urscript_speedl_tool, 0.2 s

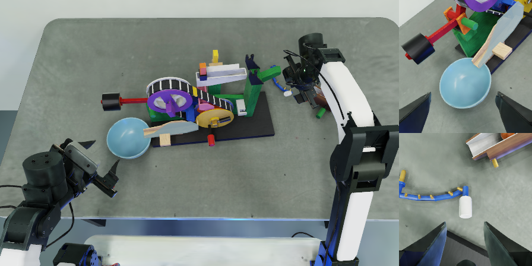R 280 768 511, -1 95 32, 41 29 -86, 37. L -236 650 252, 29 60 75, 77 32 -56, 69. Camera 851, -1 90 43, 100 1 0

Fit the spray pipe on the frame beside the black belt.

speedl(in_tool([0.000, 0.000, 0.000, 0.00, 0.00, 0.00]), a=5) # right
rq_move(149) # right
speedl(in_tool([-0.018, -0.015, -0.009, 0.11, 0.13, -0.70]), a=5) # left
rq_move(53) # left
